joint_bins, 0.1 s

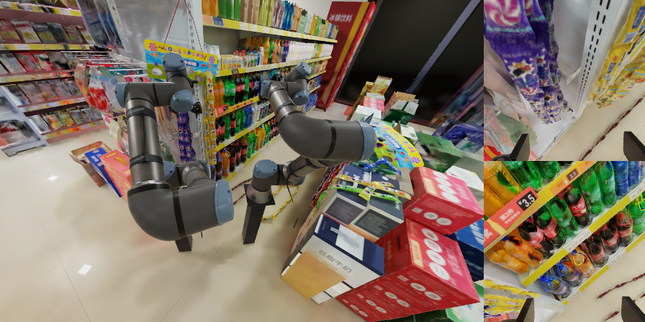R joints -95 -58 -118 -61 115 -2, 381 -304 999, 53 37 -77, 18 -93 -33, 81. L joints -76 -30 -122 -88 83 13, 233 140 979, 50 1 -86, -1 -100 -1, 88. Camera -576 3 1346, 75 -17 -63, -14 -99 9

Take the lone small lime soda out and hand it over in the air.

120 126 126 133 141 121 233 122 130 125 132 130 124 255
